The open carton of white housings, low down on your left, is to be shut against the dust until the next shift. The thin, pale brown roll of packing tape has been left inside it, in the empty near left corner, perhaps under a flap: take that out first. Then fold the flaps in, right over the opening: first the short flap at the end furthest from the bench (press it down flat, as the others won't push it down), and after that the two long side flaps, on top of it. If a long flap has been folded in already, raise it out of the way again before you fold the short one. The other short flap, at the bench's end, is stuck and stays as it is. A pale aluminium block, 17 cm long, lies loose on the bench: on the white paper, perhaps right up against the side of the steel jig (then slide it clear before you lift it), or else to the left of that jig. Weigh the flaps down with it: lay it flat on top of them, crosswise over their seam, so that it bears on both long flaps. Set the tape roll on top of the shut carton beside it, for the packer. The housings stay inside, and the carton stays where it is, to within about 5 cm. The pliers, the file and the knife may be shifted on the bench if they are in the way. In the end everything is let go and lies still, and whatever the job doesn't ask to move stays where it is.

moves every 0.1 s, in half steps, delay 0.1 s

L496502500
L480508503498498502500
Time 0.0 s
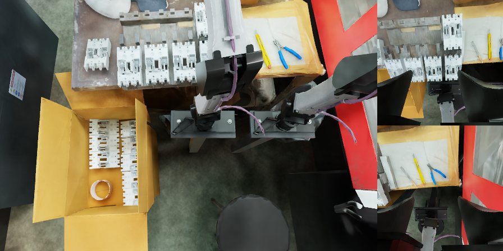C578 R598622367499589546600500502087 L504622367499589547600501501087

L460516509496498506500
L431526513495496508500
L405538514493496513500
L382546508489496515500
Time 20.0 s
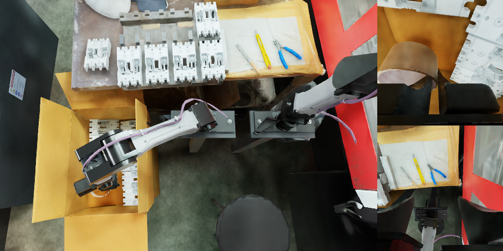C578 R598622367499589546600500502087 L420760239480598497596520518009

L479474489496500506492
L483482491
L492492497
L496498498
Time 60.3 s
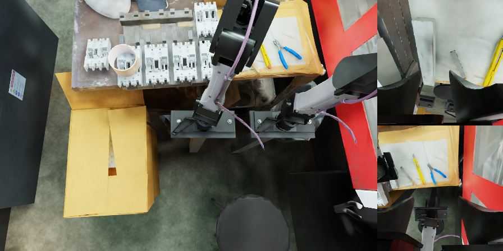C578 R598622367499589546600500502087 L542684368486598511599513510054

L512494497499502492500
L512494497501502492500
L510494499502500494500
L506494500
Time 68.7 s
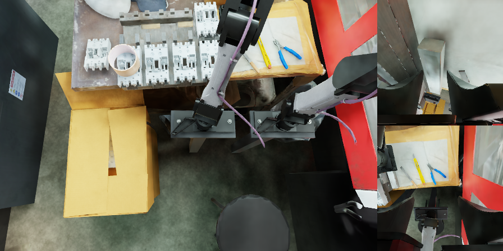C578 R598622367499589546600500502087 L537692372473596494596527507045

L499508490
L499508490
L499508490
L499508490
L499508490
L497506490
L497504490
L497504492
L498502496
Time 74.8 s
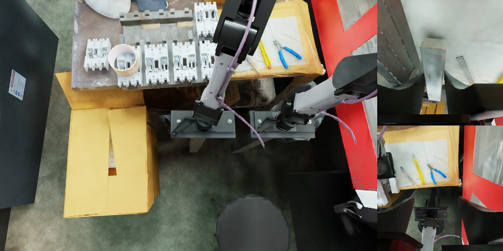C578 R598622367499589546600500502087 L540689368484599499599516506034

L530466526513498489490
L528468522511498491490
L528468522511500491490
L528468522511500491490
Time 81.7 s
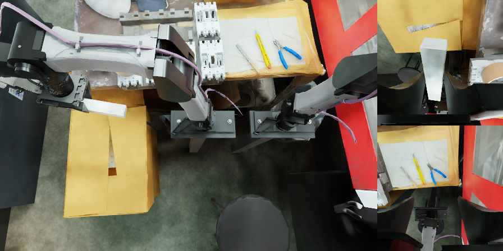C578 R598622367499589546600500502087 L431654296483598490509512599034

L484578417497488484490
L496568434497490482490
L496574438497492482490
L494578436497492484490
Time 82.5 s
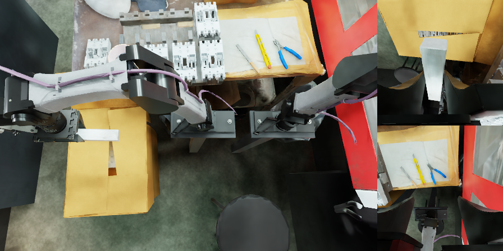C578 R598622367499589546600500502087 L424667278486598487496512599034

L500604440499494484490
L513592451501494482490
L515596459501496482490
L514600465499498486490
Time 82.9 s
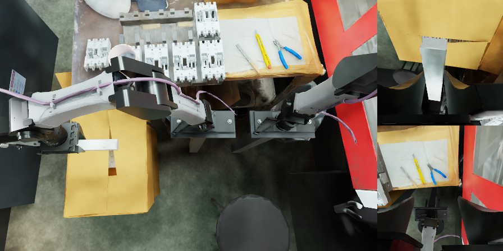C578 R598622367499589546600500502087 L421677271488598487493513599034

L511614461499498486490
L524600468501498482490
L528602470501500482490
L524606472501500484490
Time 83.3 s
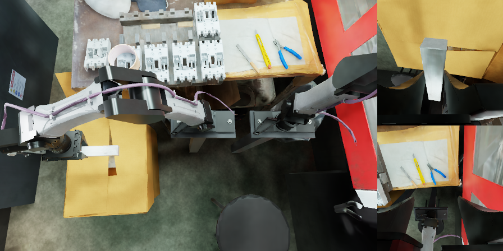C578 R598622367499589546600500502087 L419688268488598486492513599034

L522618472501500486490
L531602478501500482490
L535602482503500482490
L531596482501502486490
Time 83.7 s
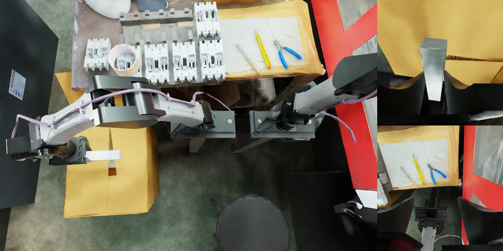C578 R598622367499589546600500502087 L418700266488598486492513599034

L529598480501500486490
L539592481501500482490
L539584485501500484490
L537574488501500486490
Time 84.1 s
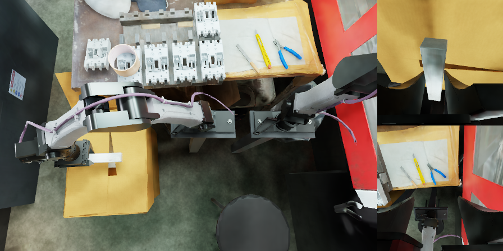C578 R598622367499589546600500502087 L417709264488598486492513599034

L537568488501500486490
L537564490501500486490
L539562489503500484490
L539560489503500484490
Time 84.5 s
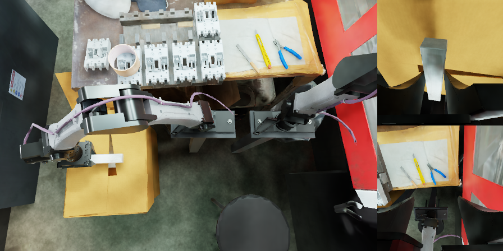C578 R598622367499589546600500502087 L417713264489598486492513599034

L537560490501500486490
L535558488501500488490
L537552490501500488490
L542548491501500486490
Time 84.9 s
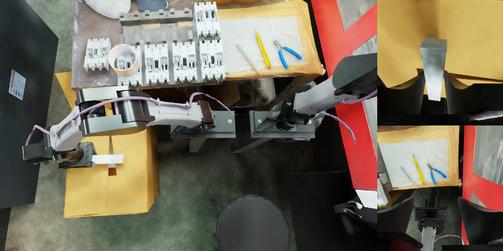C578 R598622367499589546600500502087 L416715264488598486492513599034

L542546491501498484490
L539544489501498486490
L538542492501500486490
L538540492501500486490
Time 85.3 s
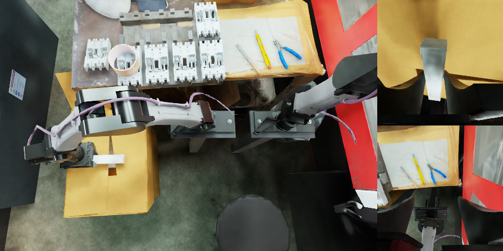C578 R598622367499589546600500502087 L417716264489598486492513599034

L534534492501500488490
L522522495501500492490
L508508495
hold
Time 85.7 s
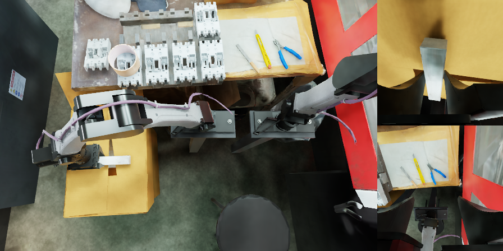C578 R598622367499589546600500502087 L422721263494599487493512599034

hold
hold
L500498500498500500527
L500498500498500500527
L500498500498500500523
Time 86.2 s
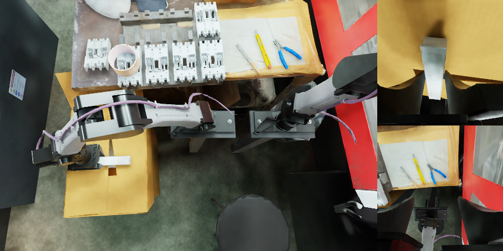C578 R598622367499589546600500502087 L422721263494599487493513599059

hold
hold
hold
hold
L492468501500500504515
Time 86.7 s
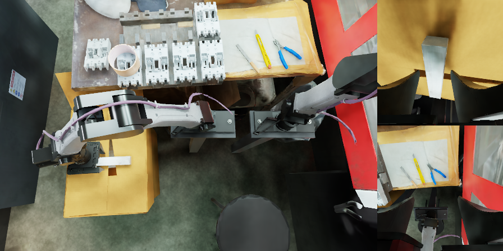C578 R598622367499589546600500502087 L422721263494599486493513599060

L486438499499500508515
L486396505499500510508
L481360511499500514500
L480352535501500518500
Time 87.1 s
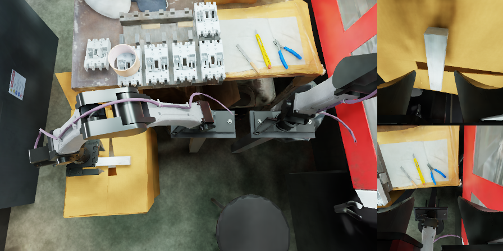C578 R598622367499589546600500502087 L424711263496599487493513599074

L480362559503500522500
L488372585507500520494
L496382598511500519494
L503388600515498517494
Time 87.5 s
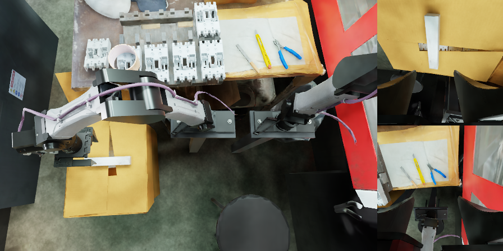C578 R598622367499589546600500502087 L424691272489598487495513599069

L507390602517496517500
L511392606517496515495
L503388606517496519500
L505384608517494517493
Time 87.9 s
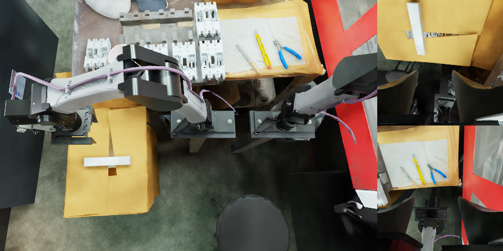C578 R598622367499589546600500502087 L428676287486599491495508600064

L509386612517494513495
L518396615514492505492
L526404619514492499495
L527422608512490495492
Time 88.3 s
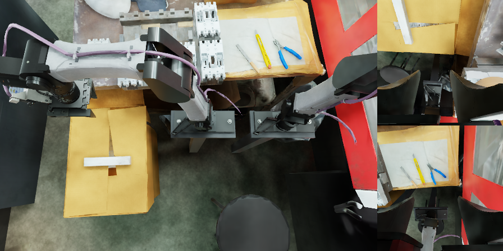C578 R598622367499589546600500502087 L433660304487599495496505600054

L524436597512490495494
L524452589511488491500
L526470590509490489500
L528484594509490489500
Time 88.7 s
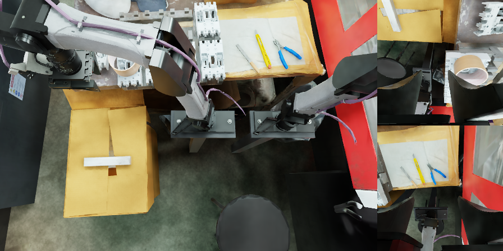C578 R598622367499589546600500502087 L438651317491600497494503600049

L532488596509492489500
L534494596512490493500
L534500596512490495500
L536504590510490495500
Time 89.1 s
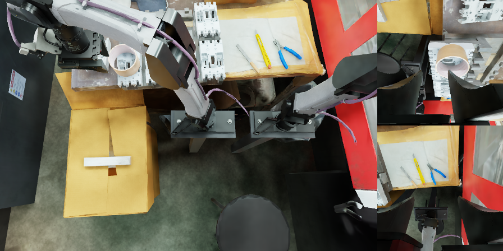C578 R598622367499589546600500502087 L444650331494600499494501600049

L530506566508492495500
L526508556508492493500
L525508548506492494500
L525508550506494494500
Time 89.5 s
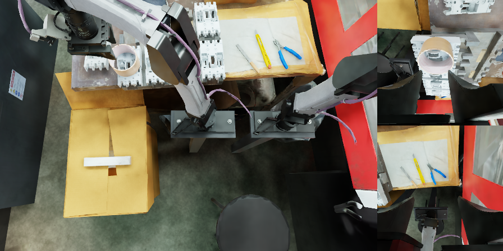C578 R598622367499589546600500502087 L447650339495600500492499600049

L523510547506496494500
L521510539506496494500
L518510533504496494500
L516510531504496494500
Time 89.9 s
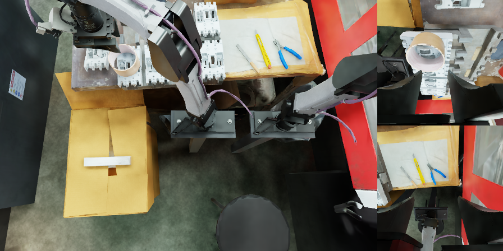C578 R598622367499589546600500502087 L450651344495600501491498600049

L516510531504496494500
L516510529504496494500
L516512529504498494500
L514512525504498494500
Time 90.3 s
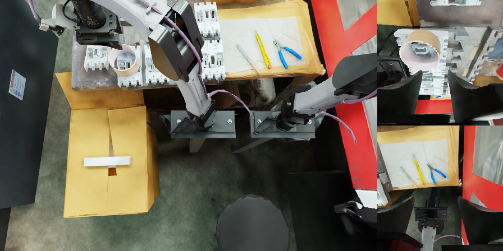C578 R598622367499589546600500502087 L451651347494600502490498599049

L511510519501498492500
L511508515501498492500
L509508513502498494500
L509506513504498494500
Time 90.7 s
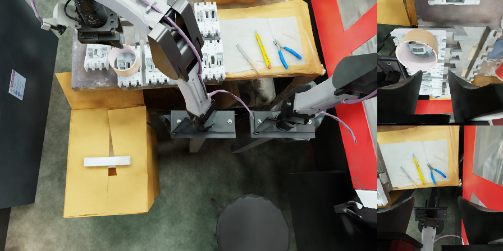C578 R598622367499589546600500502087 L451651347495600502490498599049

L511506513504500494500
L509506511502500494500
L507504508
L502502504
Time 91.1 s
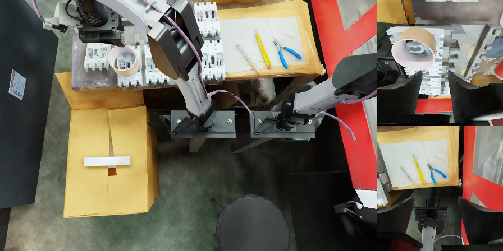C578 R598622367499589546600500502087 L452652349497600503490497599049

hold
hold
L500496500
L500496500
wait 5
L502520496
L505544492504500504500
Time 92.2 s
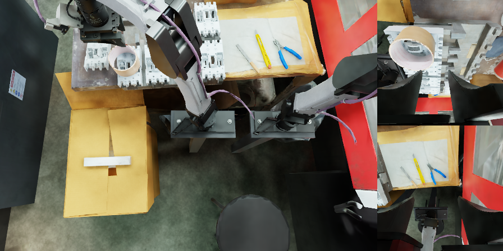C578 R598622367499589546600500502087 L452654350497600503489496599049

L509560487
L513554485
L505542490
L501538492
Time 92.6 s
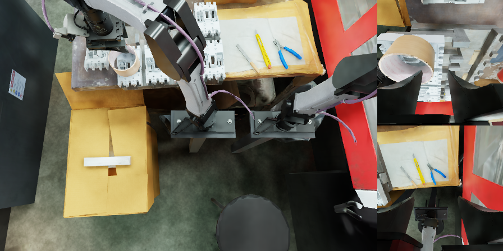C578 R598622367499589546600500502087 L452663349497600503489496599049

L501524492
L503514492
L501508492500500500460
L501506492500500500460
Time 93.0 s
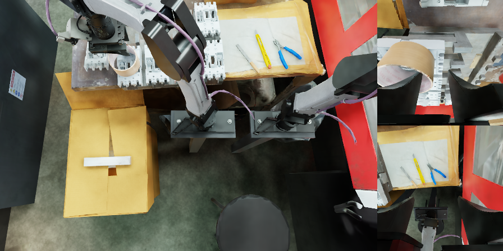C578 R598622367499589546600500502087 L452666349497600504489496599031

L501504492500500500470
L503504490500500500491
L501504492500500500493
L503504492500500500493
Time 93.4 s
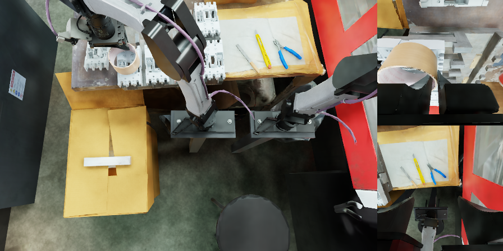C578 R598622367499589546600500502087 L452666349496600504489496599009

L504504494500500498493
L504458494
L504410494
L492416505
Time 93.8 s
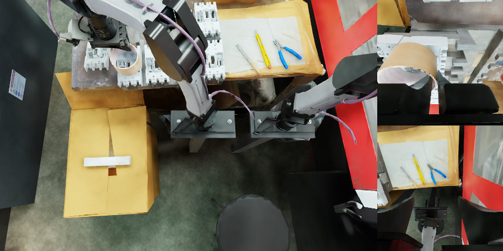C578 R598622367499589546600500502087 L455659348499600502489498599008

L477452514507500510493
L488488505
L490492503
L490492505
